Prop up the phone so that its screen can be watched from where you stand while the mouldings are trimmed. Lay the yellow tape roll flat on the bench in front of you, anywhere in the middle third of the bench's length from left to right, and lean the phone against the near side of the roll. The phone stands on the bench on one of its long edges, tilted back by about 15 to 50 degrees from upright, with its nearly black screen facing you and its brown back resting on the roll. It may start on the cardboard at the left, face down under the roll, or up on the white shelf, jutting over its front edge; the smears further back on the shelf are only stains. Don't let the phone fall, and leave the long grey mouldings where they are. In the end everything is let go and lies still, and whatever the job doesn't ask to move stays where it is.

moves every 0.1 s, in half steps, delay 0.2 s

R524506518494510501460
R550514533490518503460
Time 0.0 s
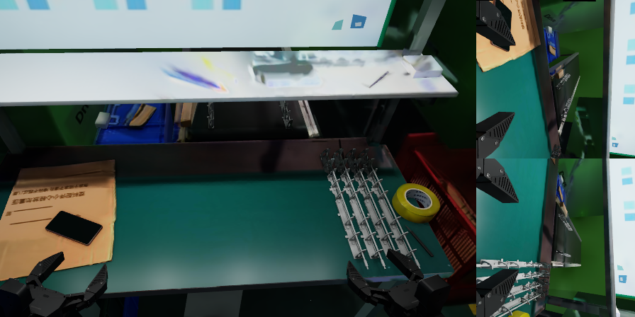C546 R584686350471528591595501530108e583703219 L416686347523526594597504475108e421705214

R555506540492518501460e544512561
R555508540490520503475e548506563
R559512541488522502491
R557506540490520501500
R551506542492518503500e528504577
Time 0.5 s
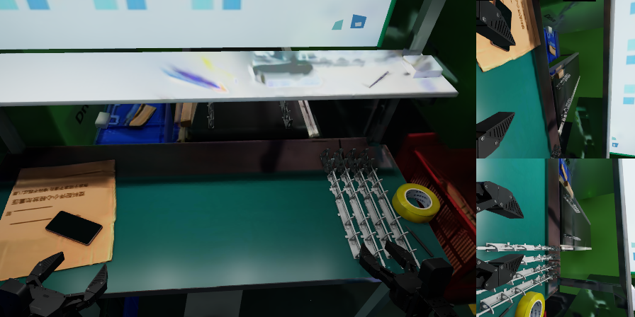C546 R596690358485538591599506514064e590706232 L416686347523526594597504475108e421705214

R552508544490520503500e528498577
R553512540488518502500
R551506542492518503500
R554508544489520505500
R549510541489518505500
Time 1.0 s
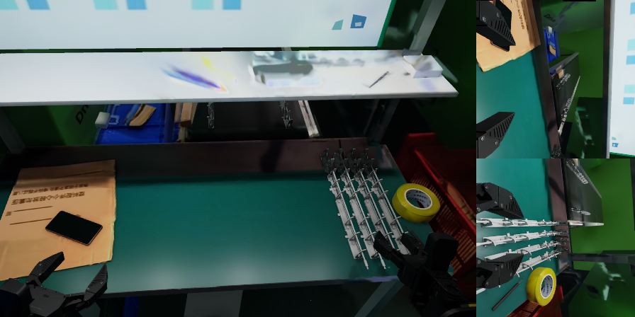C546 R611694368502547588600507494063e596706252 L416686347523526594597504475108e421705214

R553508542490520503500
R553514542488520502500
R549514541489518505500
R551512540489518505500
R553514542487520504500e519470553
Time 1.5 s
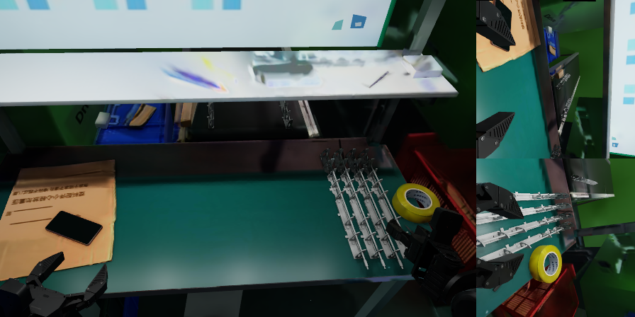C546 R625697378517557581596508474063e600702269 L416686347523526594597504475108e421705214

R551512542488518502500
R549512541488518502500
R553512542490520503500
R549510541489518505500e527458536
R551512540488520502500e534450533
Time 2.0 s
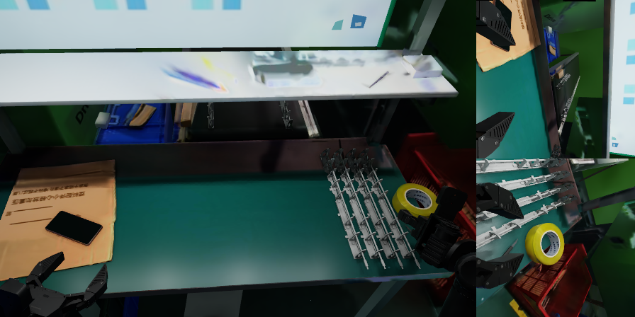C546 R640701387530566569589506456063e603695282 L416686347523526594597504475108e421705214

R557514538488522502500
R545514537490518503500
R529504524494510501500
R524502519494508501500e520466515
R525504520494510501500e522462515
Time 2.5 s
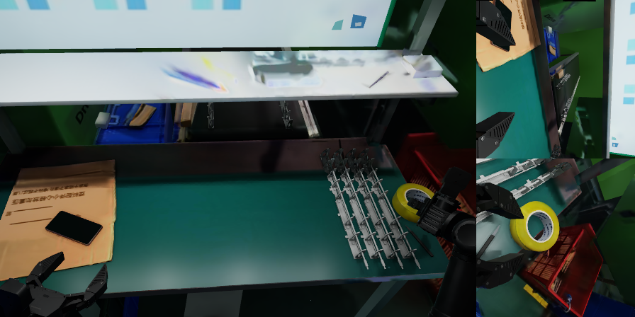C546 R652705396539573557580504440063e608685292 L416686347523526594597504475108e421705214

R528508514494510499500
R520506513494508501500
R516502512496506501500
R512498512
R511502508498504500500
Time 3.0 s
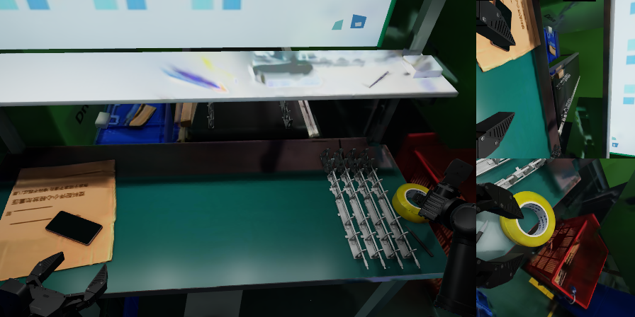C546 R658707400542576550575501434063e610678297 L416686347523526594597504475108e421705214

R511502506496506499500
R511502510
R509502511498504502500e507480509
R507500505
R504498501
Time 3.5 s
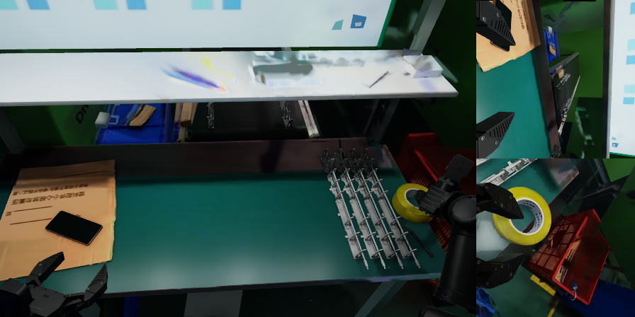C546 R661707402544577547573500432063e610674300 L416686347523526594597504475108e421705214

hold
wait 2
R513524508
R524546516
R519536507
R515526508
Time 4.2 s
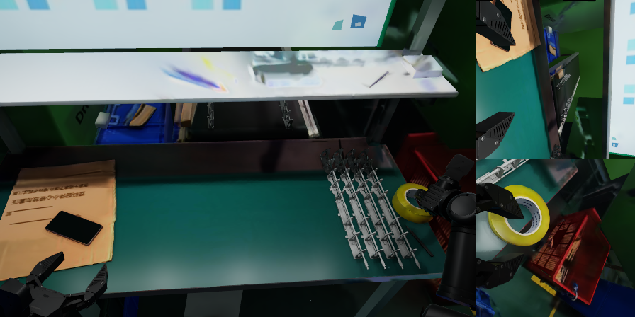C546 R663710404544577546572501431063e611672301 L416686347523526594597504475108e421705214

R518526515
R517530510
R511518508
R509512507
R509512507
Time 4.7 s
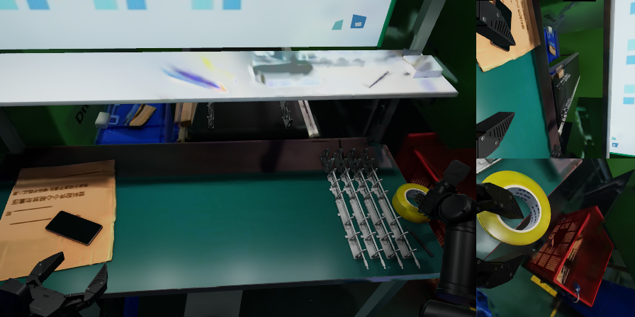C546 R667718407544577546572500431063e611670302 L416686347523526594597504475108e421705214

R509512507
R507510507
R505510507
R503510507
R503510507
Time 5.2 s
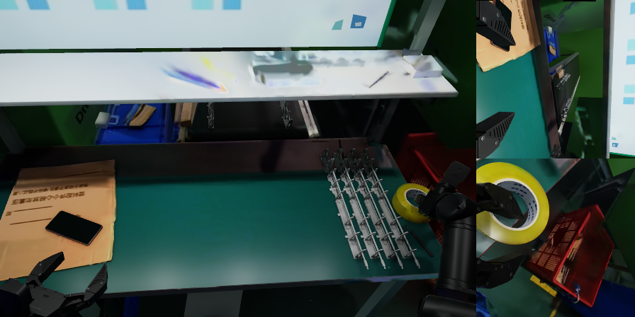C546 R669721409544577546572500431063e610668304 L416686347523526594597504475108e421705214

R503508507
R499504504500500500460
R498500502500500500460
R498500502500500500460
R500500500500500500465
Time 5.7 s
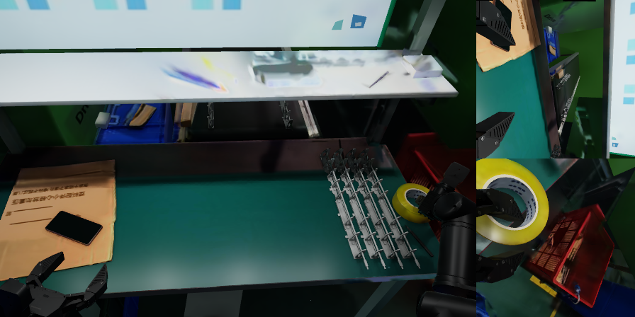C546 R670723410544577546572500431044e609666306 L416686347523526594597504475108e421705214

R500500500500500500467
R500500500500500500467
R500500500500500500467
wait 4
R500472498 L495504505494496497488
R501442496 L488506512491490495488
R502416498 L488500516491488495490
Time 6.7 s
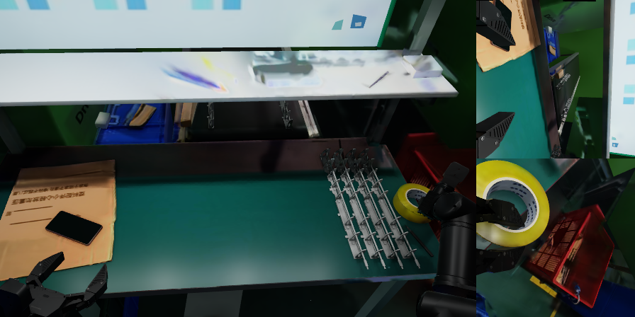C546 R670722409544578545572499431034e610666306 L416687347523527593597503475107e421705215

R505432505 L494498511494494497495e474496512
R497438504504498501490 L492498513494494497500e469496518
R486430498502496500490 L482512514489488494500
R490424503506496499490 L486504516491488495500
R469440504506492499490 L485500518491488495500
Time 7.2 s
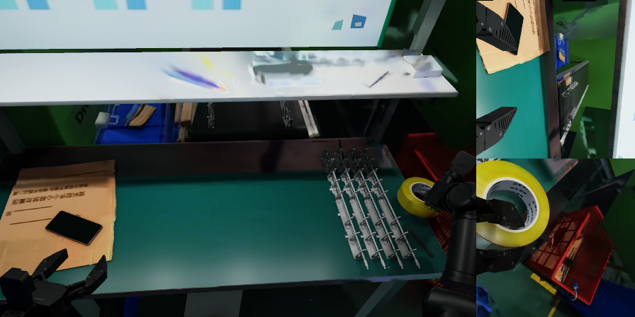C546 R668709407543578544573498432034e611663306 L413689350516535592599496484096e416707222

R448458499502486500490 L483502522489486494500e476512573
R451472501502488500490 L487496518493490495500e474502555
R449484501502488500490 L484500514493490495500
R435494501502484500490 L484504516491488495500
R425496502502482500490 L485500520491490493500e462486537
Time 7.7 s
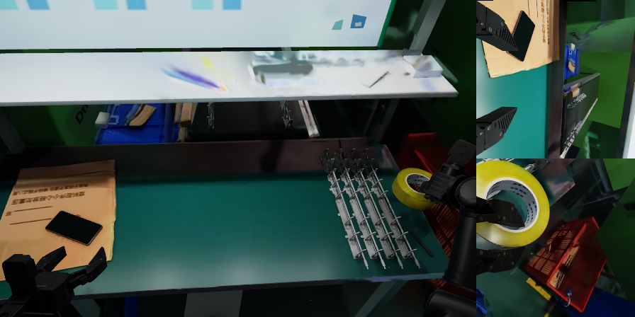C546 R659699407540578549579499438034e611665304 L410691354508544590599490496096e412710237

R453498501502488500490 L486502512493494495500e459480504
R453496501502488500490e508512485 L486506510493492495500
R440494498502486500490e509514481 L488510512489490494500
R432496498502482498490 L485508518489490494500e449468493
R458498500500488498490 L490506513493494495500e452464469
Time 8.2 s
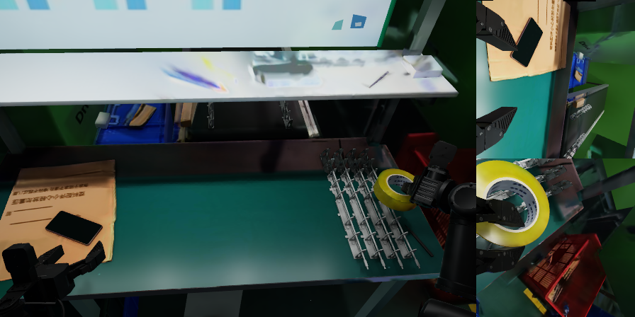C546 R643699407532578554586500449034e610671302 L407692357503550586599485505096e406708245

R452498499500488500490 L495518505490494497500
R437496499502486500490e510506485 L490514511489490494500
R423496501502482502490e513504482 L490512515489490494500e454460494
R460500496500488498490 L493510509492494497500e463466489
R456498498502488498490 L493514505490494497500
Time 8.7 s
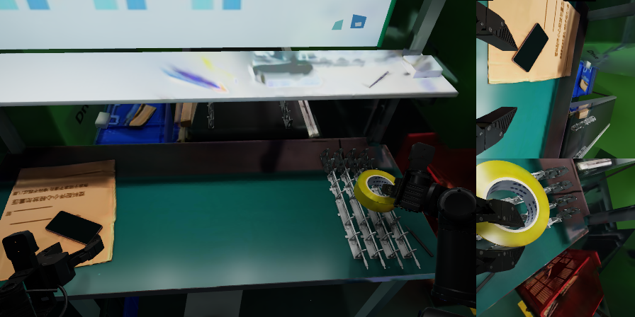C546 R627699407524578558592501461034e610674300 L404693361498557582597481515096e397701244

R440496498500486498490 L488512510489490494500
R423496499500482500490e507496493 L488512514487488494500
R449496501502488500490e518488488 L494506511493492495500
R460496498502488498490 L492506511493494495500
R440498498500484500490 L488508514491490495500
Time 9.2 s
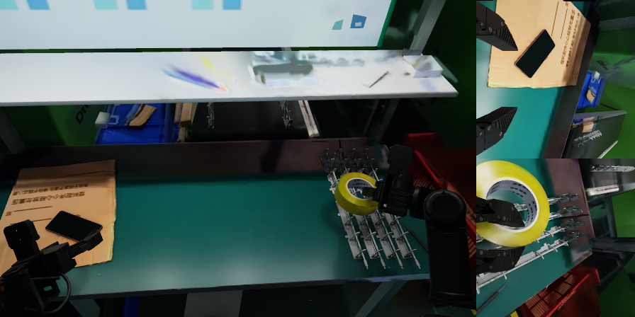C546 R612699406517578561596500473034e611675298 L401696363494564577595479525096e389694245

R421496499500482500490 L486506516489488494500
R447494501502488500490e506492499 L494506511493494495500
R449492501502488500490e510488497 L492504511492494497500
R446492498502486498490 L490508513491490495500
R423494501502482500490 L488506516491488495500
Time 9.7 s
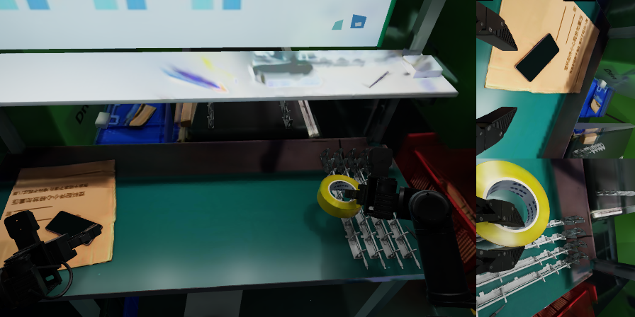C546 R598700405509578562599500485034e611675298 L399698366491570571591477534096e385689249

R447494501502486500490 L492506511493492495500e475464505
R447492501502486500490e501490506 L492504511493494495500e471454504
R437492501502486500490e499488510 L488512510488492496500
R423492499502482500490 L486514512486488496500
R449492501502488500490 L490506511492492497500
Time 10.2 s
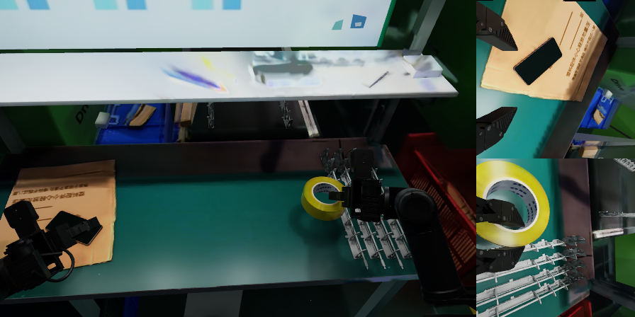C546 R584700405502578563600500497034e611674299 L396699369489576564587476543096e380682252

R447494501502488500490 L492504511495492495500e479458507
R436496499500484500490 L490506513491490495500e474442511
R419498499500480502490e488492516 L484512512486490496500
R447494501502488502490e499488510 L489510509492492497500
R453494501502488500490 L488504510492492497500
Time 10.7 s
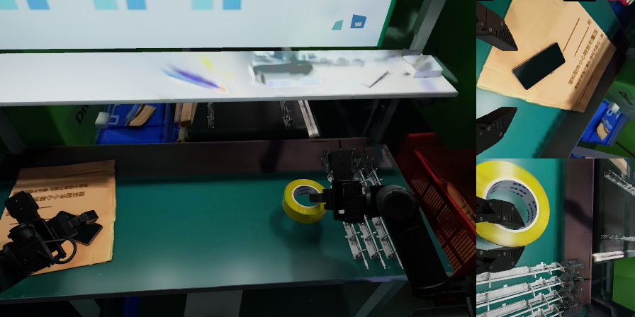C546 R568701404493578562599500511034e607674303 L394701372488582556582476552096e375672256

R439498502502486500490 L490506513489490494500e481434518
R421500499502482500490 L484504516491488495500e479418519
R446500498502486500490 L487506508492492499500
R448496499502488500490e494488511 L489510507492492497500
R437498499502486500490e490486517 L486506512491490495500
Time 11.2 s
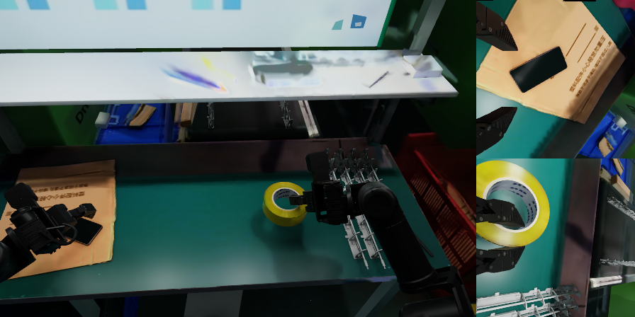C546 R553702404486578561597500523034e604674306 L391702375487586549576477561096e372660261

R425500500502482500490 L486506516489488494500e511520538
R449498501502488500490 L494502515495492495500
R448498499500488502490 L494500515495492495500
R437500501500484500490 L490504513491490495500
R421502499502482500490 L492506517489490492500e511506536
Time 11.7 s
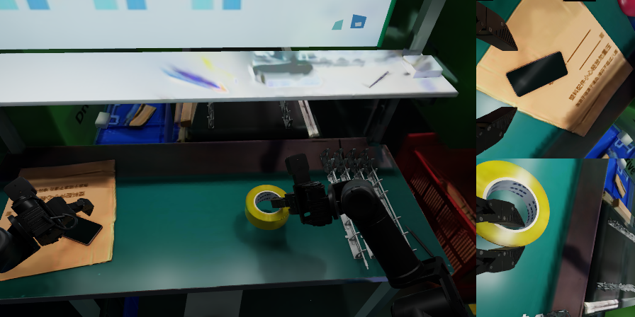C546 R540704403479578559594500534034e600673309 L388704378486590540570480569096e373661267

R450498499502488502490e490486513 L494502513495494495500e503488523
R450500499500488502490e492484513 L490500513495492495500
R443498502502486498490 L486504512491488495500
R421500499502482500490 L490506517489488492500
R446498498502488502490 L494504513493494495500e503484523
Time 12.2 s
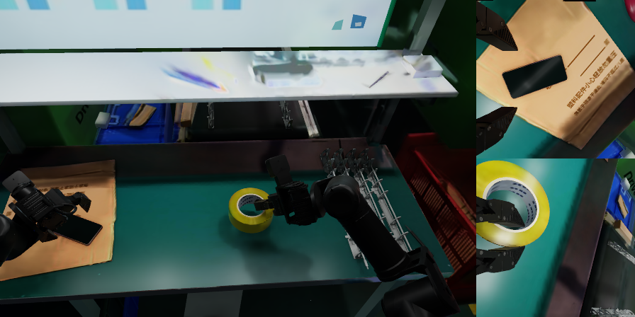C546 R525706403471578556589500546034e595671313 L386706381488594532563483576096e376663275

R450498499500488502490 L492502513495494495500e501476520
R437500501500486500490 L482504512490488497500
R422500497502482500490 L488506514489488494500
R448498499502488500490e484482514 L494504511493492495500
R449498501502488502490e484482514 L488502512492490497500
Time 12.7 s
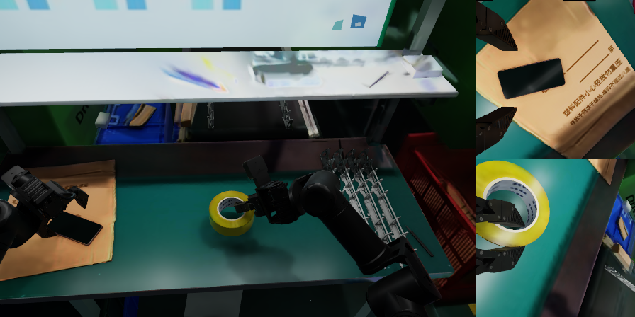C546 R509708402464578552582500558034e587670318 L383708384490597522556487582096e379662282

R439502503502486500490 L490506515491490495500
R426504498500484500490 L488506516489488494500
R430514496500484502490 L483506518487486492500
R447520503502488502490 L483506518487486494500
R462524501502492500490 L484502516490488497500
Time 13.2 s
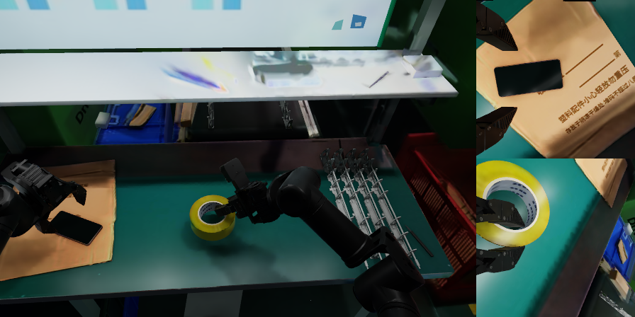C546 R494711401457578546573500568034e580667321 L381710387494599513547491588096e381657290

R476508501 L491500509494494499500
R488508500 L493502505494494497500
R493514503 L493502507494494497500
R494520501 L493502509496494497500
R496518499500498502490 L495500507496496497500
